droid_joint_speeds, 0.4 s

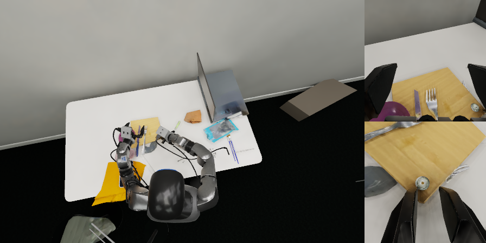R joints -75 -14 71 33 61 29 4, 339 85 38, 35 59 -72, 88 -48 3, 23. L joints -26 31 24 -25 -18 64 -22, 362 215 167, 92 -23 -32, -23 -97 3, 82. Camera 67 -46 1056, 33 1 -94, -1 -100 -1

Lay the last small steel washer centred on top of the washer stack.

[0.23, -1.10, 0.10, -1.08, -0.05, -0.05, 0.23, 0.79, 0.00, 0.00, 0.00, 0.00, 0.00, 0.00, 0.00, 0.00]
